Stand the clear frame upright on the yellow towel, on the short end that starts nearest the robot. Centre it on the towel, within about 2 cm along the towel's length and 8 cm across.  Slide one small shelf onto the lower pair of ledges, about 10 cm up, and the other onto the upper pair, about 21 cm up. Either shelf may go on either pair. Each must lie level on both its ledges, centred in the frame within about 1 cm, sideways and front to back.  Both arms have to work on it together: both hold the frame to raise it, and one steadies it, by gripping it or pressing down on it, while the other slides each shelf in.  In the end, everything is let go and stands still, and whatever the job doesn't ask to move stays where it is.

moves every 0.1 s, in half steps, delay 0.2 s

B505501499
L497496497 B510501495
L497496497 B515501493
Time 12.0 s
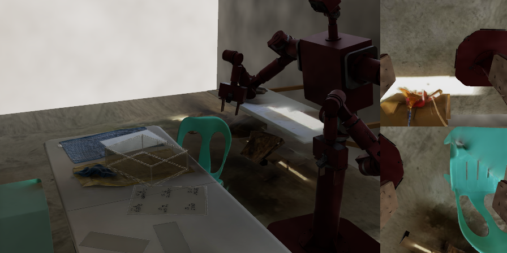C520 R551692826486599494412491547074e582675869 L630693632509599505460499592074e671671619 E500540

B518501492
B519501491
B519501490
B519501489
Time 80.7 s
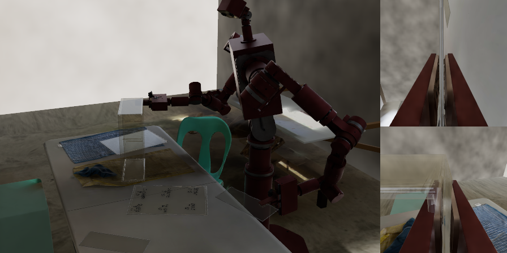C520 R433663776400501491491500600002e543689838 L566715626410514458511599510003e632648614 E522560

L487476499
L487474499
L487474501
L491482501
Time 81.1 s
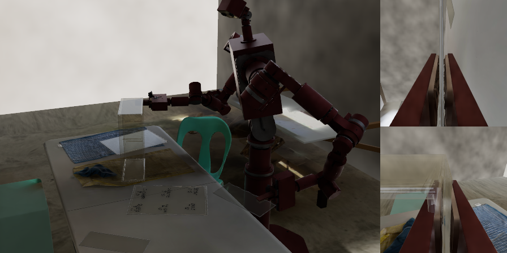C520 R433663776400501491491500600002e543689838 L563711626410514458511599510003e633646612 E522560

L496492500
hold
hold
hold
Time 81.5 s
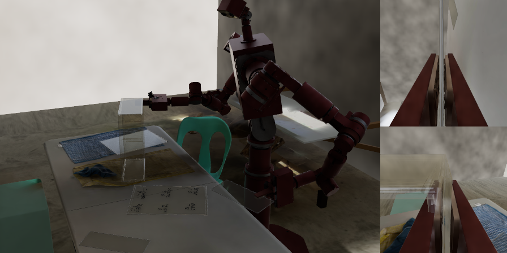C520 R433663776400501491491500600002e543689838 L562708626410514458511599510003e633645611 E522560

L495500502e499504502
L480504512502498501498e490518504
L459510527503496503498e477540508
L437516540503496503498e465560512
L419516552505498504498e451570515
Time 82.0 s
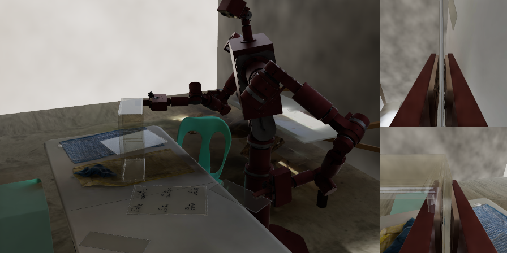C520 R433663776400501491491500600002e543689838 L556710630411514457511599511003e629651612 E522560

L402514567507500505498e437580518
L391510579507502503498e421586520
L385504588506506500498e406586521
L375494603506512500498e390584523
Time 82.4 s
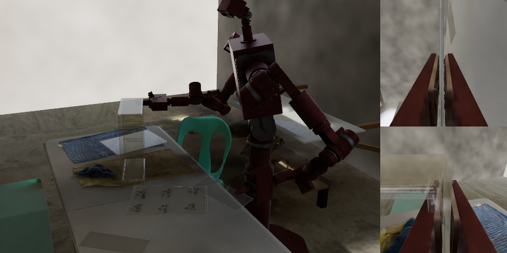C520 R433663776400501491491500600002e543689838 L538713643410514458509599514003e617665615 E522560

L373486613504518501498e378576525
L379476620498524499498e369566527
L388466623494530500498e360554526
L398460625491532501498e356540527
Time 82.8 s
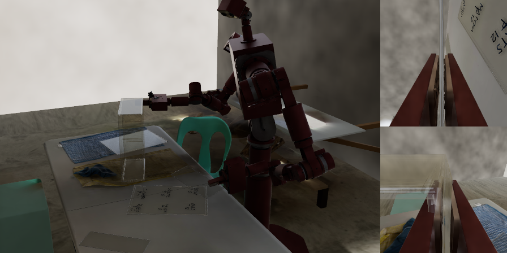C520 R433663776400501491491500600002e543689838 L513711666406516470513598513003e593680620 E522560

L411458622485534500498e357526529
L424458616480536503498e362512527
L439460605474536505498e370500524
L452464593473534504498e380490521
